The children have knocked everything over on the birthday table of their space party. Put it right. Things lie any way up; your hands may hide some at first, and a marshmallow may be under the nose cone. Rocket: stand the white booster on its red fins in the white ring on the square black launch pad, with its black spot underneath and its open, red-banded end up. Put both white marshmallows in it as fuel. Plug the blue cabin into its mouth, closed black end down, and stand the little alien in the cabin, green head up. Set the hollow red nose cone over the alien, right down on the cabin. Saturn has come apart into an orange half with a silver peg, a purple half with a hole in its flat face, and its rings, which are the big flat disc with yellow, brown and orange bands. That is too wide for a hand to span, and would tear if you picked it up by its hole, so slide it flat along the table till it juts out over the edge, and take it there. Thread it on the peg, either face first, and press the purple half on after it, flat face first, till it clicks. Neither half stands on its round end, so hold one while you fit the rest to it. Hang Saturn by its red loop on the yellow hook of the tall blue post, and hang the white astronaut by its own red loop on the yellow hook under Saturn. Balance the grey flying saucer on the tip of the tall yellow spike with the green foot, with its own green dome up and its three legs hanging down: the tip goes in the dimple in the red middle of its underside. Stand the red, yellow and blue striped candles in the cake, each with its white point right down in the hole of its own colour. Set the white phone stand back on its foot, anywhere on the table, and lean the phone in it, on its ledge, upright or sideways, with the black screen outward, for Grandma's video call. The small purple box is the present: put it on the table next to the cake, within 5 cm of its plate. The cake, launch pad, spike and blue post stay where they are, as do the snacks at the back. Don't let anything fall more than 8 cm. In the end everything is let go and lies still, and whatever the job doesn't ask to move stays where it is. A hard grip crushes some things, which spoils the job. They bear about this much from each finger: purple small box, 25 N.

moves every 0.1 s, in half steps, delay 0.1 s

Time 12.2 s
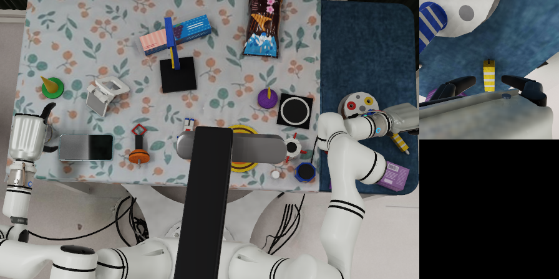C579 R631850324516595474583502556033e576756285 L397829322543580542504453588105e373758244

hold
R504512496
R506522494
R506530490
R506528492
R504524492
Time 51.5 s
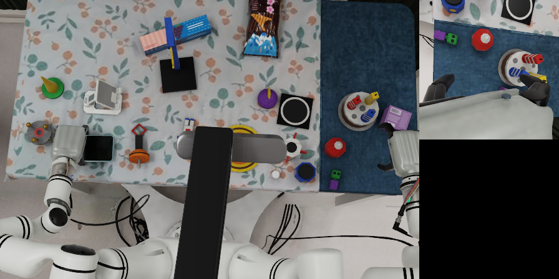C579 R607816306472593524498474597087e614730227 L412856312523597498501502600077e376763249

L570430545503500526490
L587430552504502536490
L595430560504502542490
L587430562506502548490
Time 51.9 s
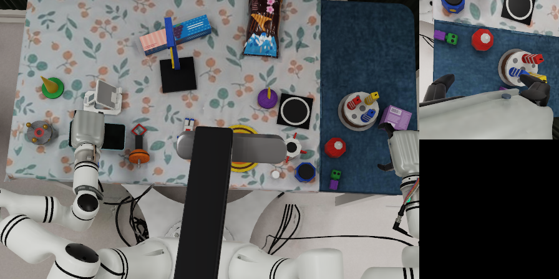C579 R607816306472593524498474597087e614730227 L426842321494600499503502600077e390768269

L569432565506502552490
L553436564505502554490
L523446565505502556490
L505456566505502556490
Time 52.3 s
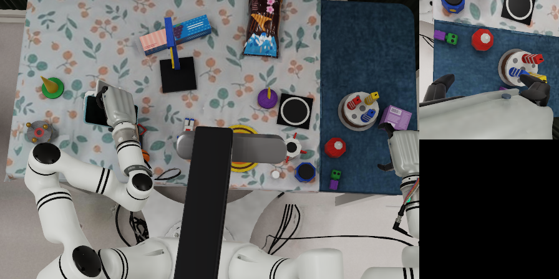C579 R607816306472593524498474597087e614730227 L435832332460592501504501600077e413772287

L479474563504502552490
L469488560504502548490
L464504546502502538490
L472512533501502528490
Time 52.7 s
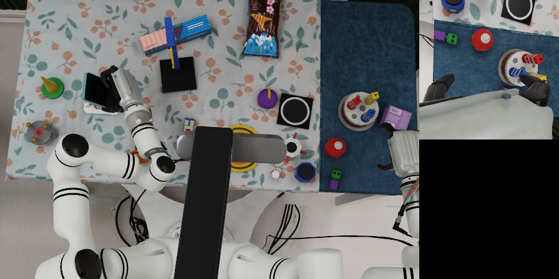C579 R607816306472593524498474597087e614730227 L430828344430572503505500600077e425770292

L483516519501502514490
L494514508
L498506504
hold
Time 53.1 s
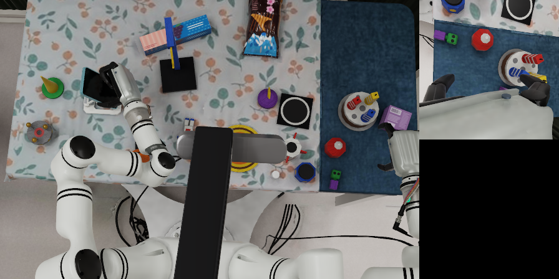C579 R607816306472593524498474597087e614730227 L427831347424565504506501600077e428772291

L498496502
L498496502
L498496502
hold
hold
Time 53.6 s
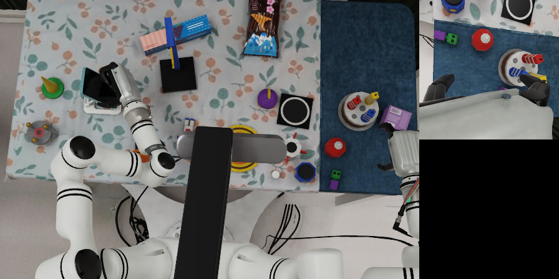C579 R607816306472593524498474597087e614730227 L427831348424565504506501600077e428773291

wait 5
L500506502
L498512502500498502490
L500514500
L502516500
L500516500
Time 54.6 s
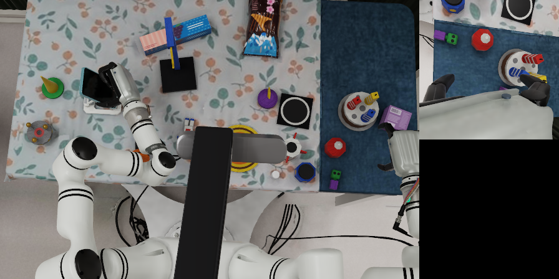C579 R607816306472593524498474597087e614730227 L426832348423564504505500600077e428774291

L500514500
L504510500
L506508500
L504506500
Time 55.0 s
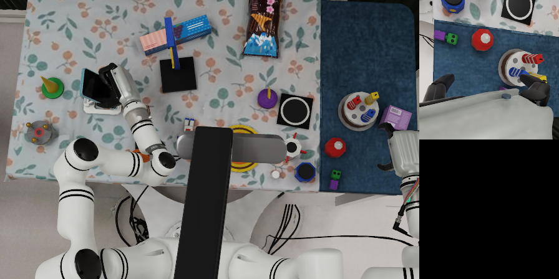C579 R607816306472593524498474597087e614730227 L426834348423564504505500600077e429775290

L504504500
L504502500
hold
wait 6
L498500500500500500526
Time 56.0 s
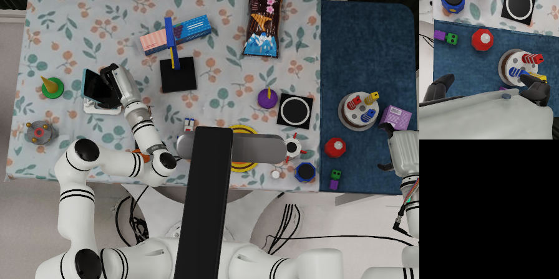C579 R607816306472593524498474597087e614730227 L426835348424564504505500600077e429775290

L498498500500500500526
L508490500500500500521
L518484497500500500505
L526470497
